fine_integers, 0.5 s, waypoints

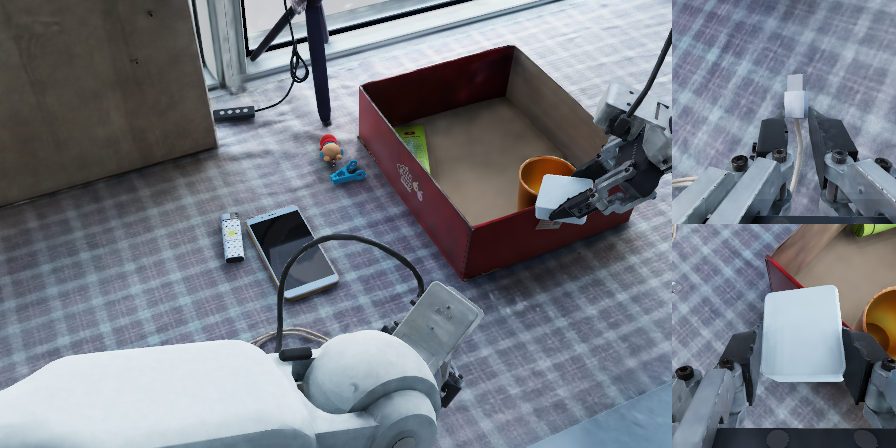R 450 -233 146, 43 44 -79, 70 -71 -1, 42. L 395 -55 35, 47 -49 -73, -85 -46 -25, 14. Camera 13 220 719, 63 -27 -72, -40 -92 0
44955,-23276,14576,-25462,-10421,-8608,4163,39469,-5500,3549,23258,-15448,10678,1385

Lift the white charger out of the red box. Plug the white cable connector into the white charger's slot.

41702,-22283,8723,-22510,-14324,-7585,0,40887,-8975,3231,20858,-18733,11484,0
